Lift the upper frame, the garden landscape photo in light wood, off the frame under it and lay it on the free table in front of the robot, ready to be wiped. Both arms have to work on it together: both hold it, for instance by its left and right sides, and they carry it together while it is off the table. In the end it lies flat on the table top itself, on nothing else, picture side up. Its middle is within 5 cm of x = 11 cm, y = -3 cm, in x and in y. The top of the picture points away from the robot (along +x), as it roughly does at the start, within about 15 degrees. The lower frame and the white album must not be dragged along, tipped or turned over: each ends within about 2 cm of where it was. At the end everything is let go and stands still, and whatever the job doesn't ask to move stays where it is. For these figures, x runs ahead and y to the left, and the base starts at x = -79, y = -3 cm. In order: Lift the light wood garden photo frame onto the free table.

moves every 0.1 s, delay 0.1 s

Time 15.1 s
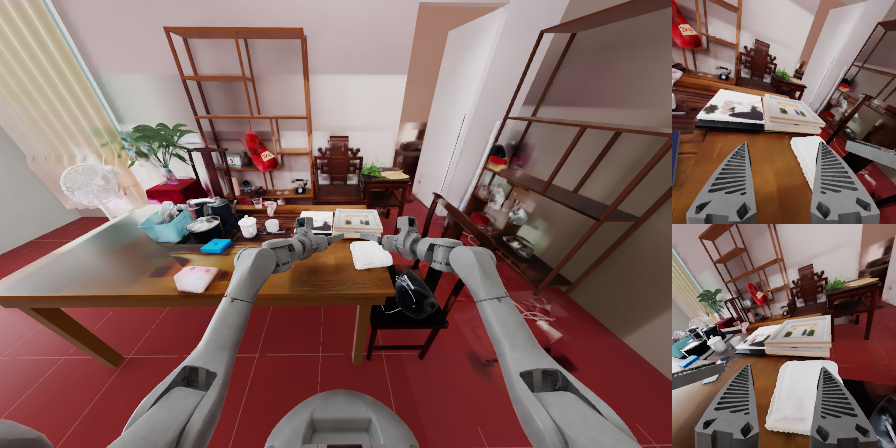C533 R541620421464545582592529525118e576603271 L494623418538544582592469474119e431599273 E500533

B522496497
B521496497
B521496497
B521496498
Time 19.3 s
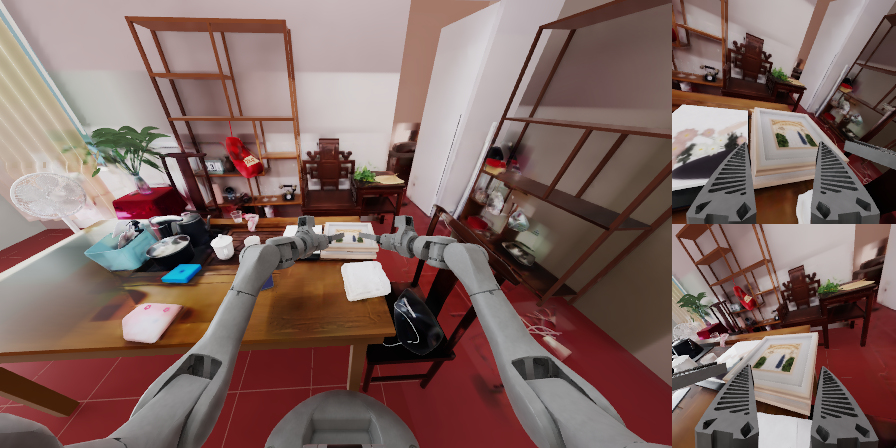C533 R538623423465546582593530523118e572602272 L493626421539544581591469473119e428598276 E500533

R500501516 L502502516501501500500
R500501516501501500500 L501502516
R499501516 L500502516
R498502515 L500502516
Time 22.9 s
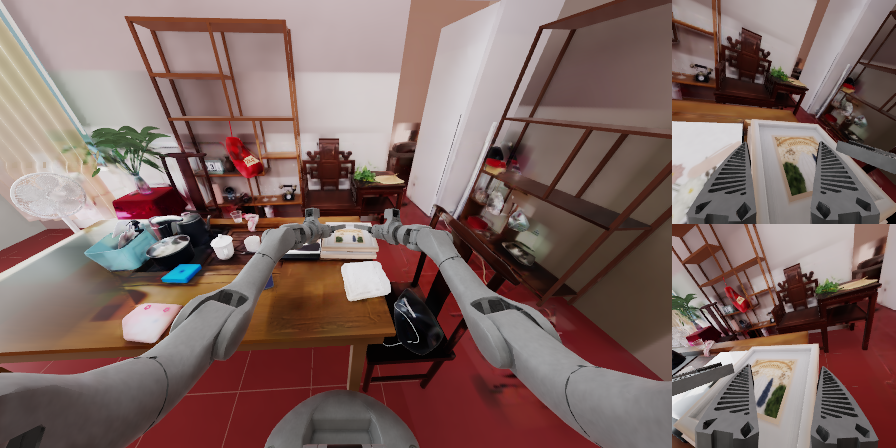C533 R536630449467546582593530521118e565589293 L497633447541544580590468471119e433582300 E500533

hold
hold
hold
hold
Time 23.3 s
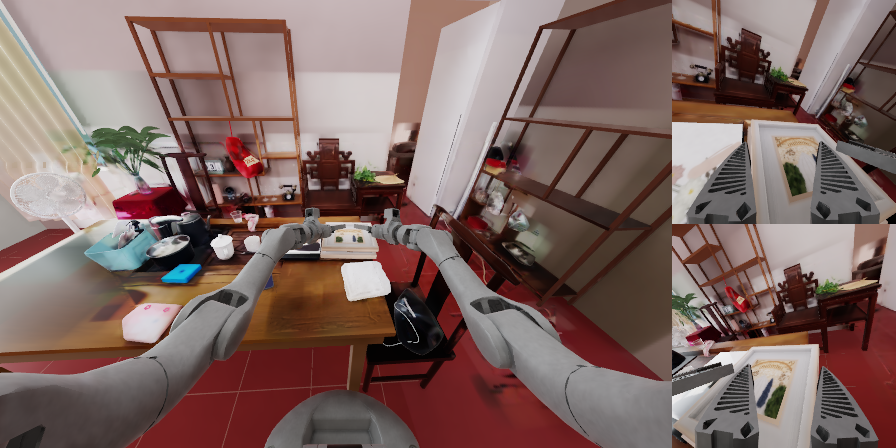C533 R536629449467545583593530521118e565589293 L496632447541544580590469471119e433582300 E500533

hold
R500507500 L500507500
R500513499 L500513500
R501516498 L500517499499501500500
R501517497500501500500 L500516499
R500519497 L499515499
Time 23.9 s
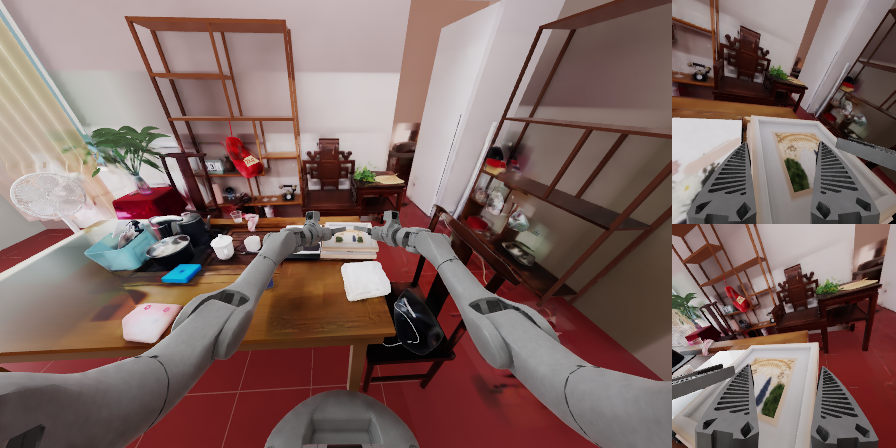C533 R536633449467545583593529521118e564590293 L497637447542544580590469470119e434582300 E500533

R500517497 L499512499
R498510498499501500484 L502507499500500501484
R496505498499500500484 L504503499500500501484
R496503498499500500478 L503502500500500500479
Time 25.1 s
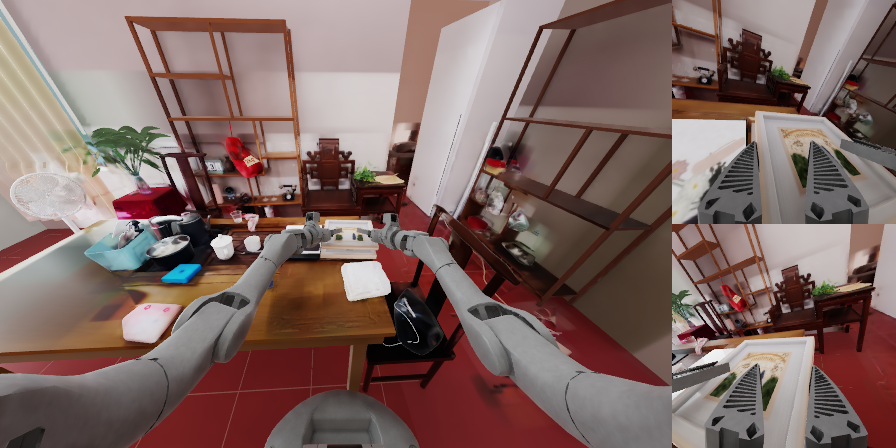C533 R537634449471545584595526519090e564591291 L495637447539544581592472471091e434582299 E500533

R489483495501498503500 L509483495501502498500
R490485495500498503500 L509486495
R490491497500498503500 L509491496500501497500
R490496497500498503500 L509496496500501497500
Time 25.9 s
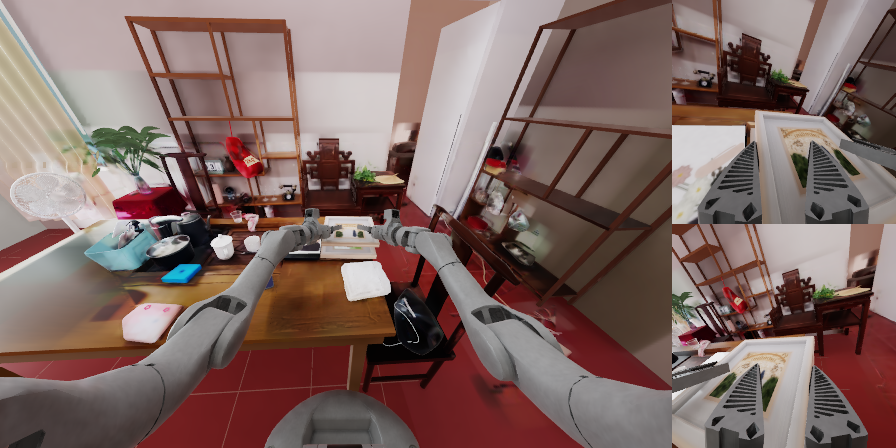C533 R537628448471544585595525520090e564592289 L495632446539543581591472471091e433584298 E500533

R490497498500498504500 L509497498
R490497498500498504500 L509497498
R490496498500499503500 L509497498
R490496498500499503500 L509497498
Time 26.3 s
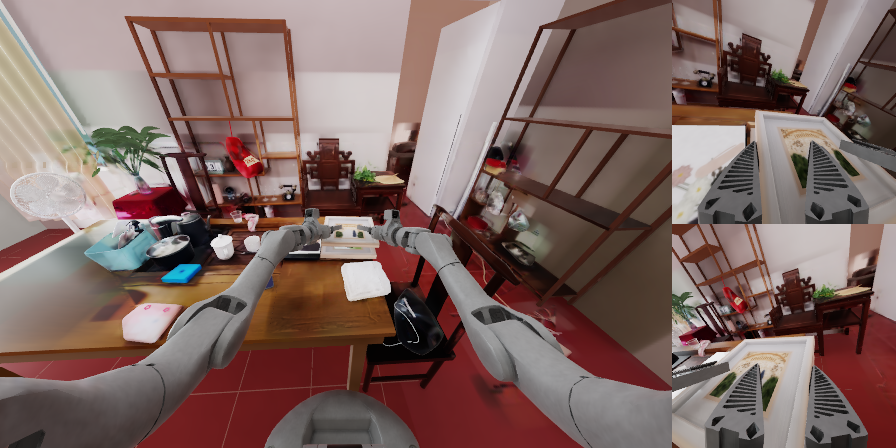C533 R537629448470544585595526520090e564592289 L495632446539543581591472471091e433584298 E500533

R490496498500498503500 L509497498
R490497498500498503500 L509497498
R490498498500498503500 L509497498
R490497498500498503500 L509497498
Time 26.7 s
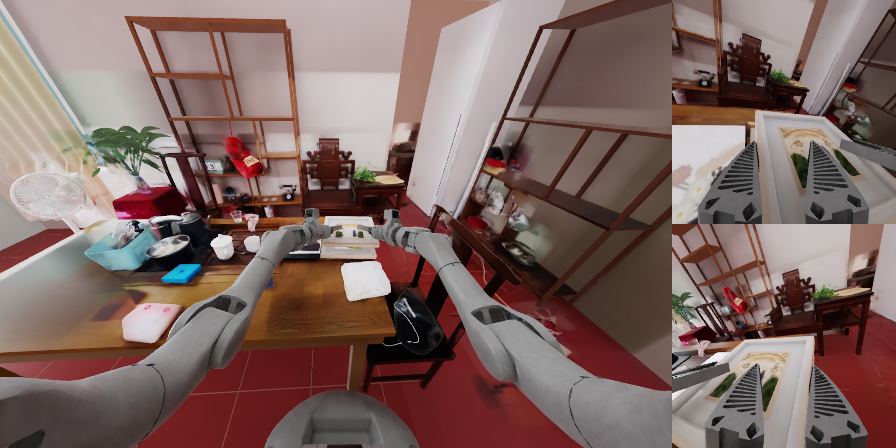C533 R537629448470544585595526520090e564592289 L495632446539543581591472471091e433584298 E500533

R490497498500499503500 L509497498
R490496498500499503500 L509496498
R487496493500498503500 L506496493
R484497488500498503500 L503497487
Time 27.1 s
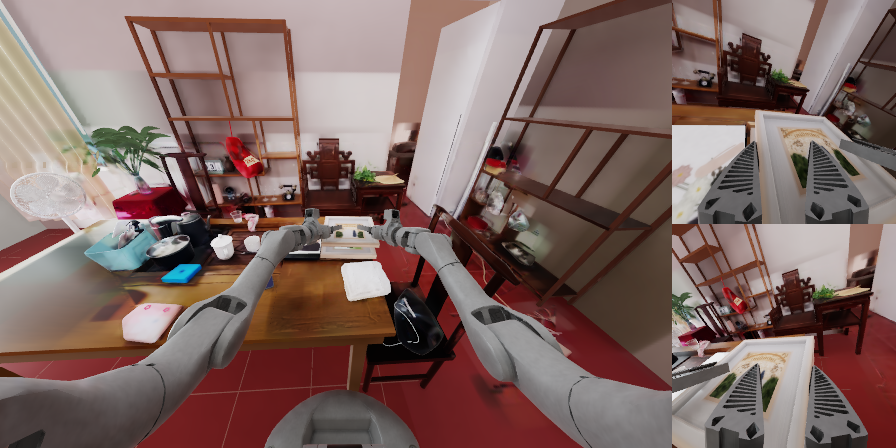C533 R537629448471544585595526519090e564592289 L495632446539543581591472471091e433584298 E500533

R482499484499498503500 L502499483
R482500484499497503500 L501500483
R482499484500497503500 L501500483500501498500
R482499484500498503500 L502500483
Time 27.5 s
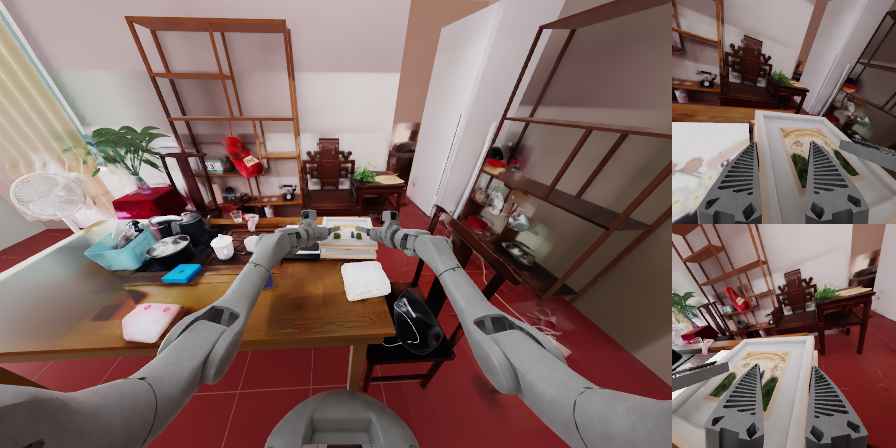C533 R534628443470544585595525521090e564595285 L492631442539542582592472471091e430588293 E500533

R482500483499498503500 L502501482
R482500484499497504500 L501500483499500498500
R482499484499497504500 L502500483
R483499484500498503500 L503500482
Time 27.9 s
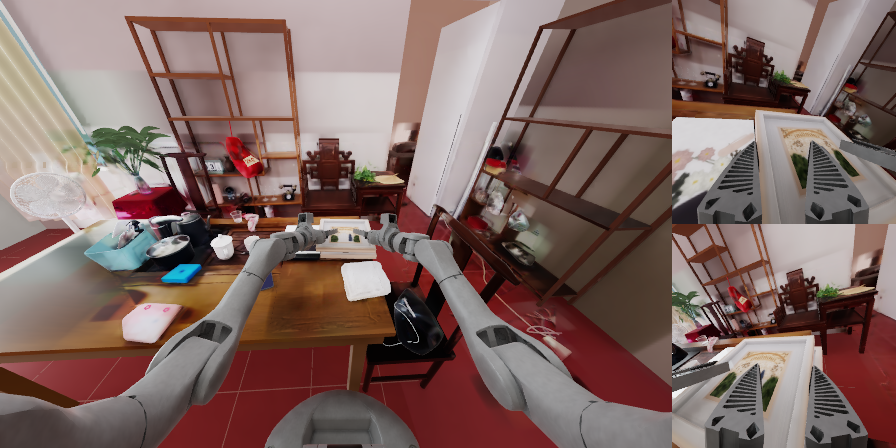C533 R531628439469544584594526521090e564598281 L489631437537542583592473472091e428591287 E500533

R483499483500498503500 L502500482500501497500
R482499483499498503500 L501500482
R482499483499497503500 L502501482
R482499484500497503500 L502500483
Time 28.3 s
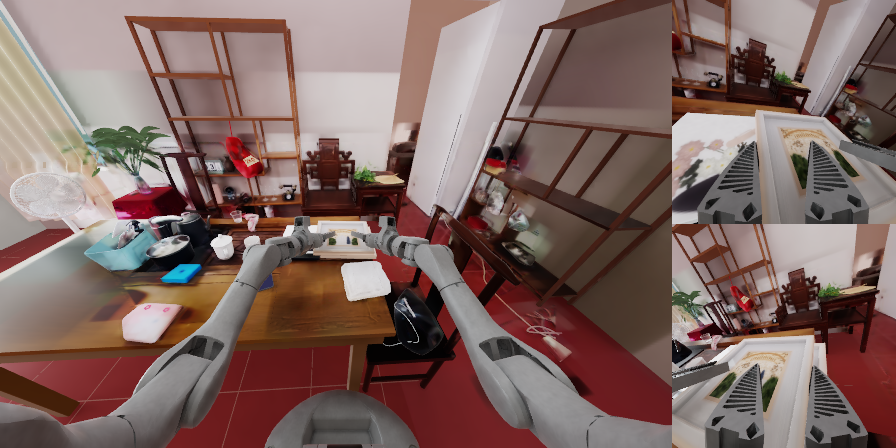C533 R528628434468543584594526522090e564600277 L486631431537542583592472473091e426595281 E500533

R483499484500498503500 L502500483
R483499484499498503500 L502500483
R481499483499497503500 L501500483499500498500
R482499483499497503500 L501500482
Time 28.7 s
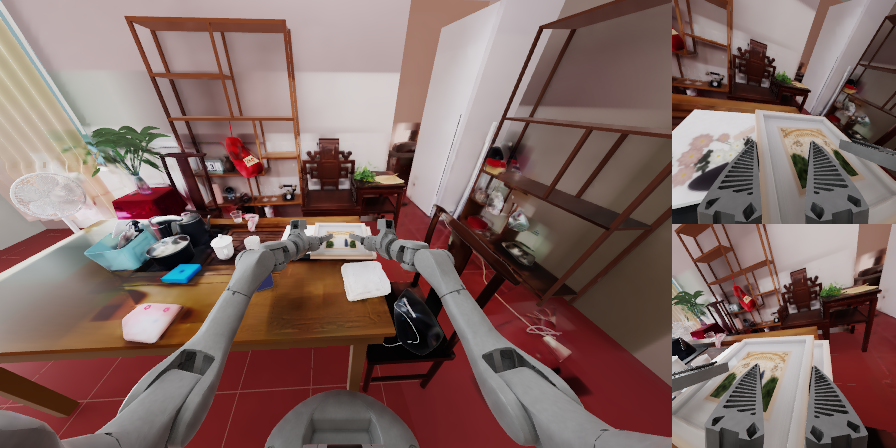C533 R526628430468543584594526523090e564602274 L484631427537542583592472473091e424596277 E500533

R482500483499498503500 L502500482
R482500483499498503500 L502501482
R481500482500497503500 L501501483
R481500482500497502500 L501500483
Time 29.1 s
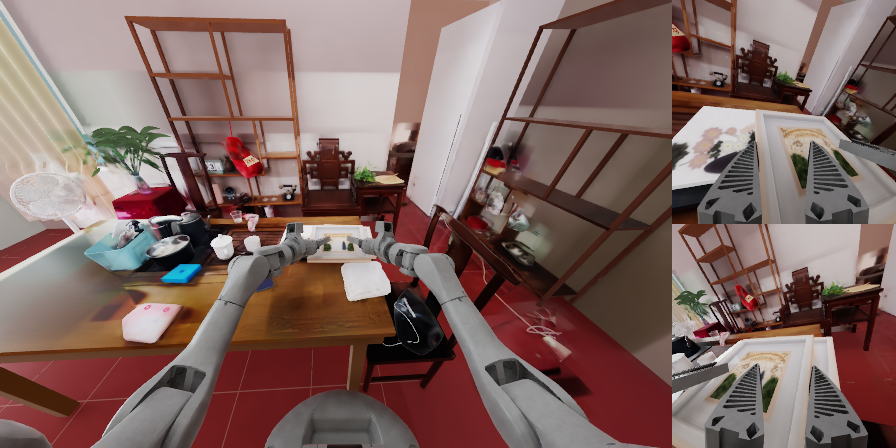C533 R523628424467543584594526523090e563604269 L481631421536542584593472474091e422599271 E500533

R481500482499497502500 L501500483500501498500
R482500483499497502500 L502500483
R481500483499497503500 L501500483
R480500482499497503500 L500499483500500498500
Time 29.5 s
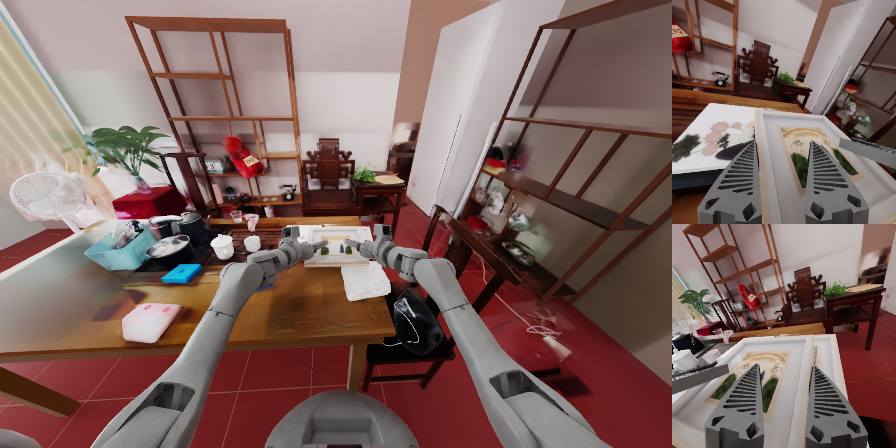C533 R520628420466543584593526525090e563605265 L478632416535542584593472475091e420600265 E500533

R480501481499497502500 L500500483
R481501481499497502500 L501500483
R481501482499497503500 L501500483
R481501482499497503500 L501500482
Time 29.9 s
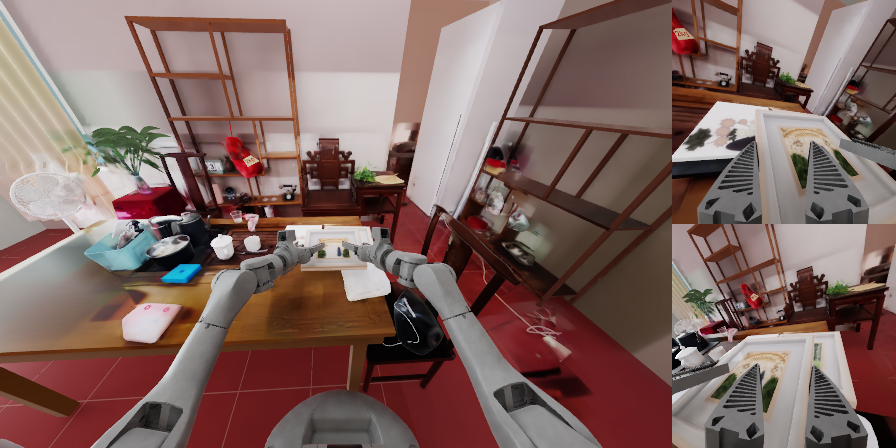C533 R517628415465543583593526526090e563606261 L475632411534541584593472476091e418601260 E500533

R481501481499497502500 L501500482499501498500
R481500482499498502500 L501500483
R481500482499498502500 L501500483
R481500481500497502500 L501500483500500498500
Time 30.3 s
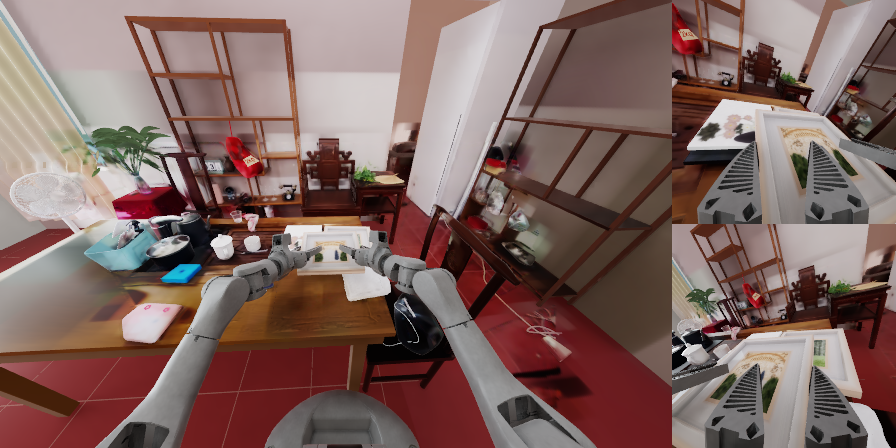C533 R514629410465543583593526526090e562607257 L472632405534542585593472477091e417602254 E500533

R482501481500497502500 L502500483
R483501482499497502500 L502499483
R482499482499497502500 L502498483
R482500482500497502500 L502498483
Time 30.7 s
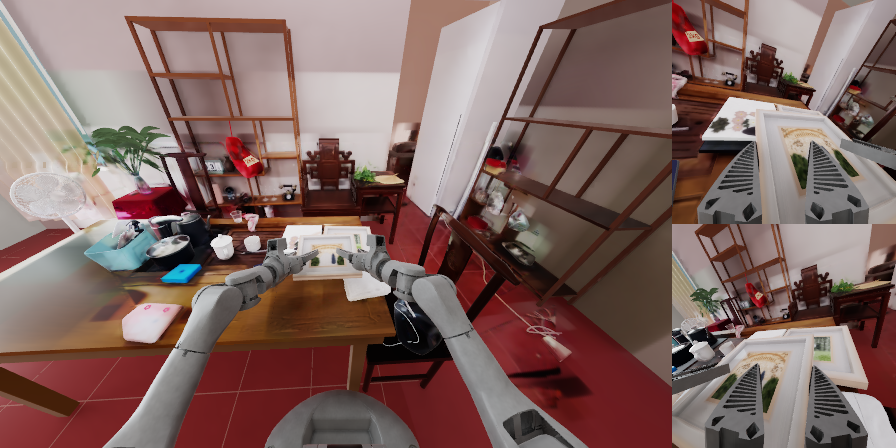C533 R510629405463543583593526527090e562608253 L469632400532542585594472478091e416602248 E500533

R482501482500497502500 L502498483
R484500483499498502500 L504497484500501498500
R484499483 L504497484
R482500482499497502500 L502498484
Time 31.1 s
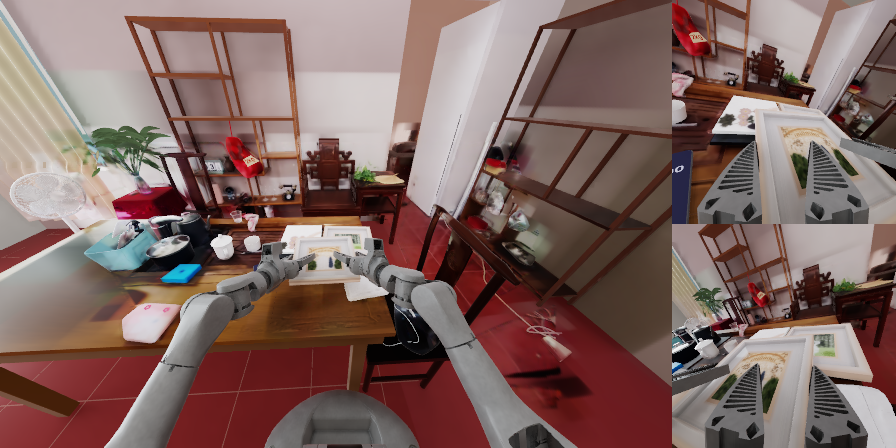C533 R508629401463542583592527528090e562609249 L466633395531542585594473479091e414602242 E500533

R482501481500497502500 L502498483
R483501482500497501500 L503497483500501497500
R483500482499497501500 L503497483
R484499482499497502500 L504498483
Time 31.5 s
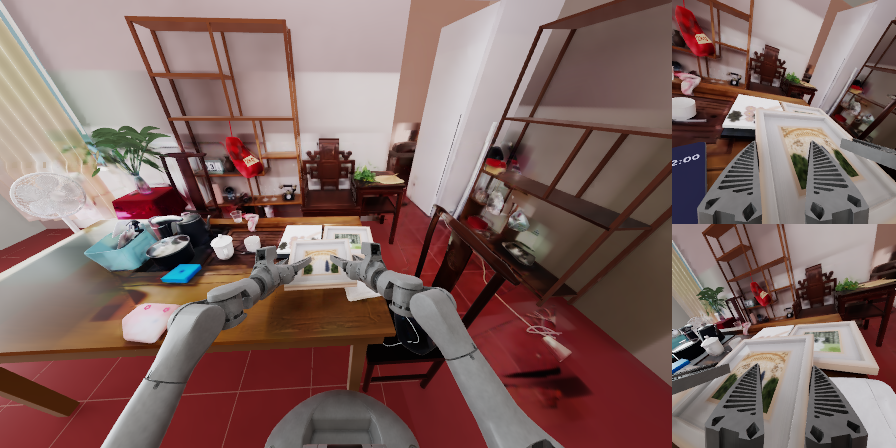C533 R504629396462542582592527529090e561609245 L462633390530542586594473480091e413601236 E500533

R484500481499497502500 L503498483
R483501482 L503497484
R483500483 L503497484500501498500
R484500482 L504497484
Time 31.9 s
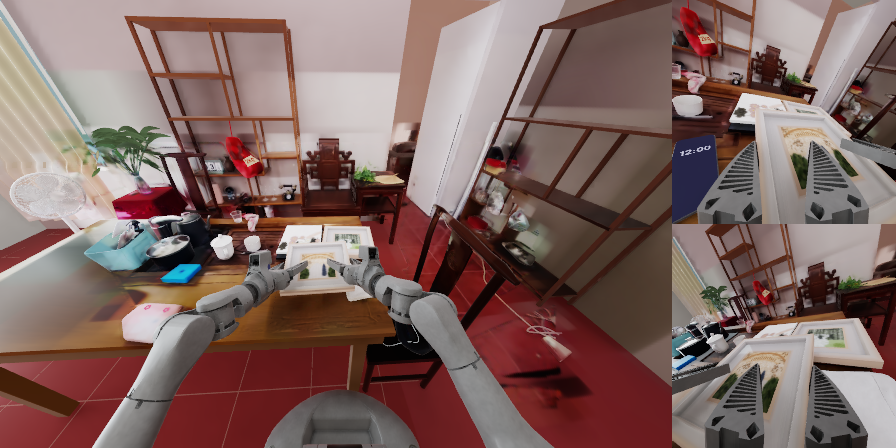C533 R502630391461543581592527530090e561609242 L460633385530542586594472480091e412600231 E500533

R483499482500498502500 L503498484
R483499482500497502500 L503498484
R484499482500497502500 L503498483500501497500
R484499482500497502500 L504498483
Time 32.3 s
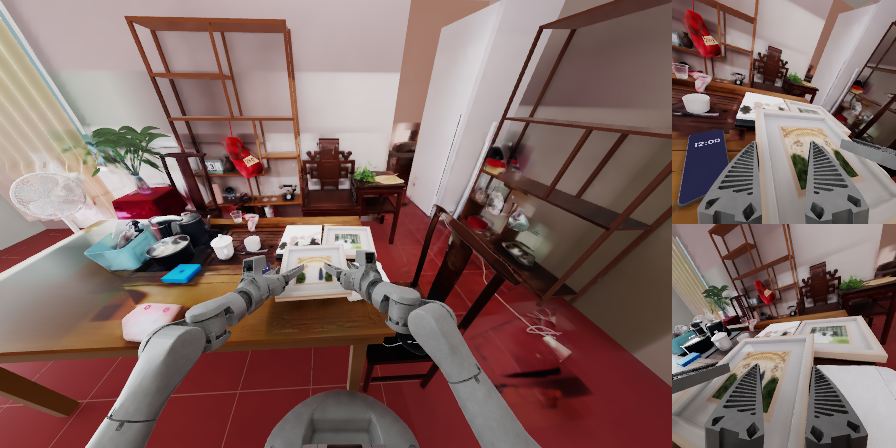C533 R498630386460542581591527531090e561609237 L457633379529542586594473481091e411598225 E500533

R484500483 L504498484
R484501483 L504499484
R484503483 L504501484501501498500
R485506484 L505504486
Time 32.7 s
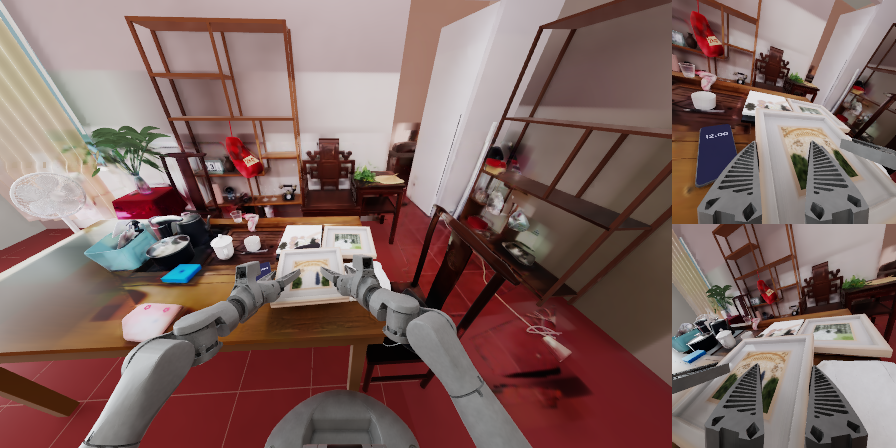C533 R495631381459542581591527532090e561609233 L454634374528542586595472482091e411596219 E500533

R485508484499497502500 L505506487
R487510486499497501500 L506508489
R486512487499497502500 L505510490
R487509489499498502500 L506507493
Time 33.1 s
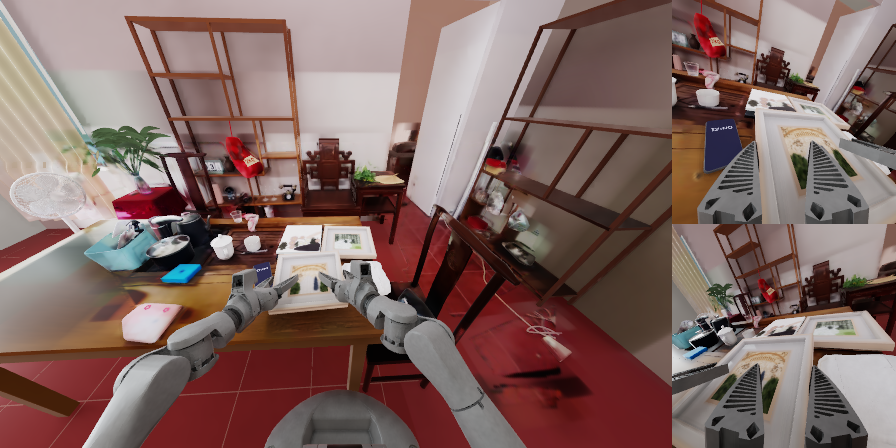C533 R494634378459542581591526532090e561609230 L452637371528541587595473483091e410595214 E500533

R489508491499498502500 L508507495
R490509493499498502500 L509507497
R490510493499498502500 L509508497
R490509493499498502500 L509508497
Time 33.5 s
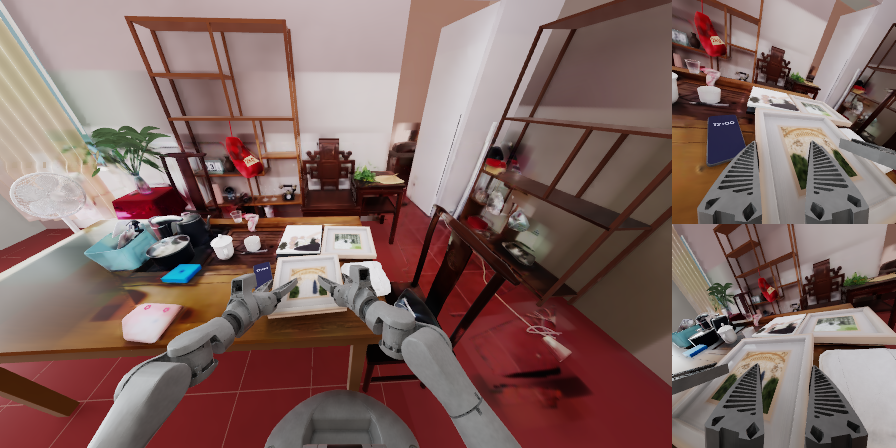C533 R493637377459542581591526532090e562608228 L452640370528541587595473483091e411594213 E500533

R490508493499497502500 L509507497
R490507493499497501500 L509506497
R490506493 L509505497
R490504494 L509503497
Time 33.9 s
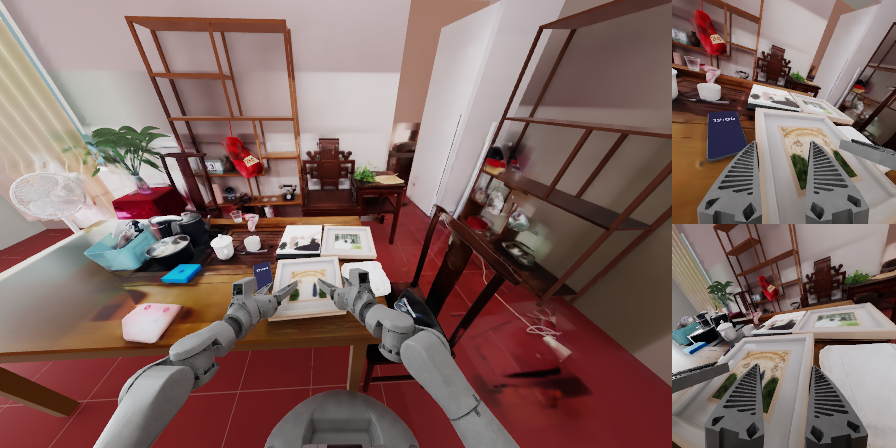C533 R493641377459542581591526533090e562608228 L451643369528541587595473483091e411594213 E500533

R491504494 L510503497
R491504495 L510503497
R491503495 L510503497
R491503494 L509503497
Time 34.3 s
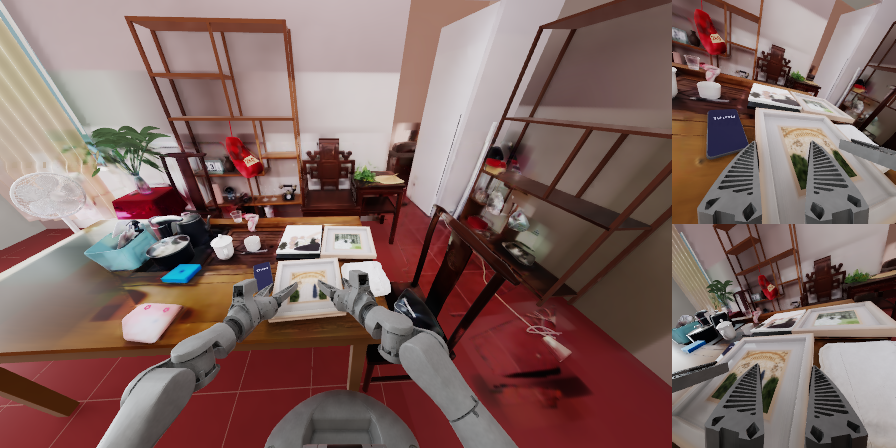C533 R493642377459543581591526533090e562608228 L451645369528541587595473482091e411594213 E500533

R490503494 L509503497
R490503494 L509503498
R491503494 L510502498
R491502494 L510502498
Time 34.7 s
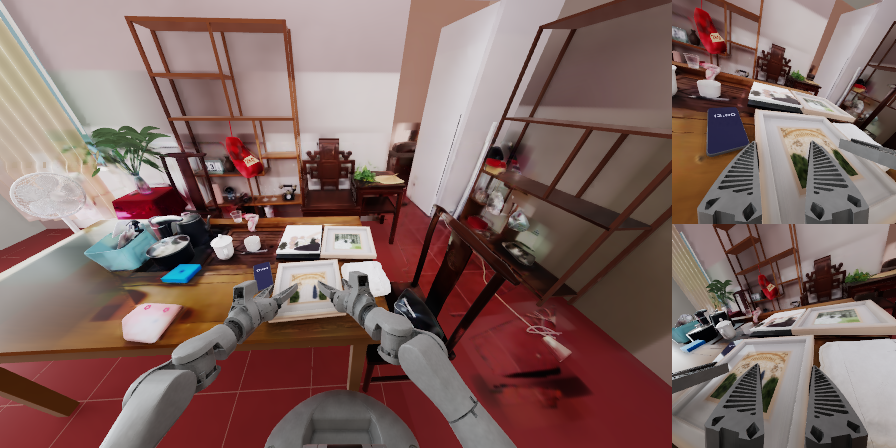C533 R493644377459542581591526533090e562608228 L451647369528541587595473483091e411594213 E500533

R491502494 L510501498
R491503494 L509501498
R491503494 L509501498
R491503494 L509501498
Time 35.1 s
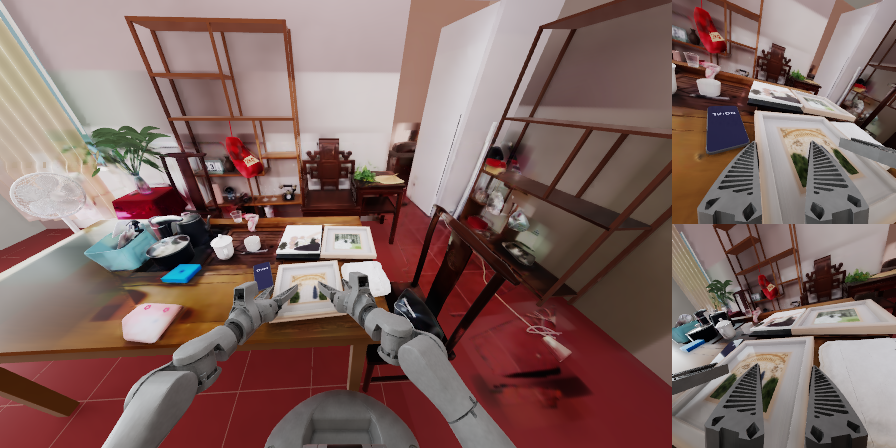C533 R493644377459542581591526533090e562608228 L451648369528541587595472482091e411594213 E500533

R491504494 L509501498
R491505493 L509502498
R491505493 L510503498
R491506492 L510503498
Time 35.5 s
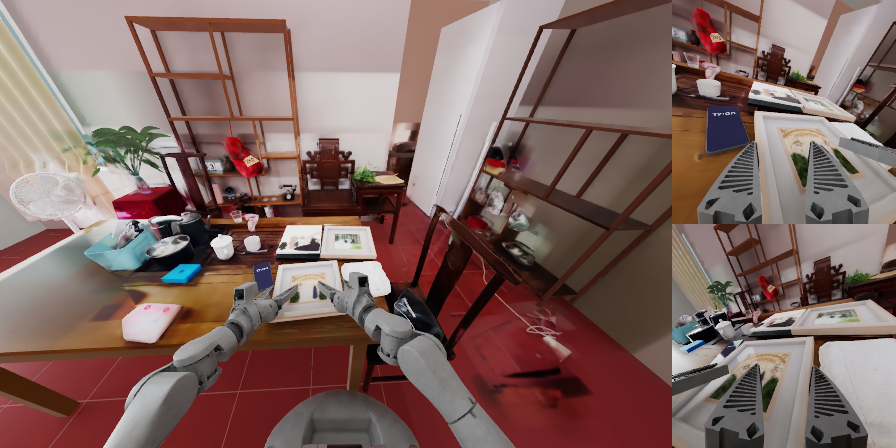C533 R493644377459541581591526533090e562608228 L451648369528540587595473482091e411595213 E500533

R491506492 L510503497
R491506492 L510503497
R491506492 L510503497
R491506492 L510503496
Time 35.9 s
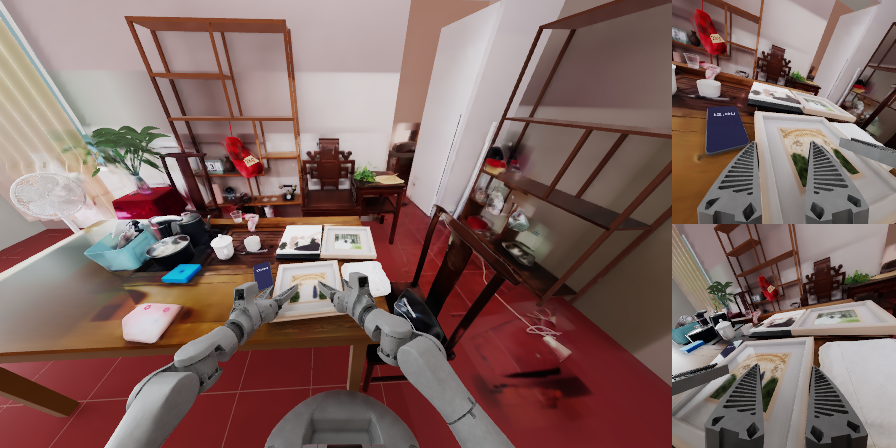C533 R493644377459541581591526533090e562608228 L451648370528540587595473482091e411595213 E500533

R491506492 L510503496
R491506492 L510503496
R491506492 L510503496
R491506492 L510503496
R491506491 L510503496
R491506491 L510503496
R491506492 L510503496
R491506492 L510503496
R491506492 L510503496
R491505492498498501529 L509502496499501498529
R492504492498498501529 L509501496499501498529
R496503494498499501517 L504500497499501499517
R502499498 L500498498
